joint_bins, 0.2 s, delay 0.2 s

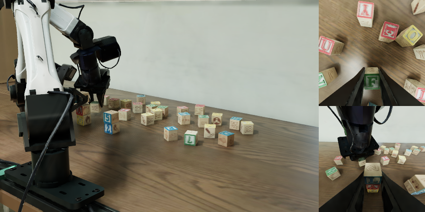R joints 61 125 50 51 59 20, 342 66 78, 98 0 -22, 0 -100 2, 30. L joints -22 126 89 -38 -17 -48, 456 119 35, 34 18 -92, 48 -88 1, 29. Camera -368 -766 341, 77 59 -25, 61 -79 1

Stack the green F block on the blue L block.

128 128 128 128 128 128 49 128 128 129 126 132 128 152
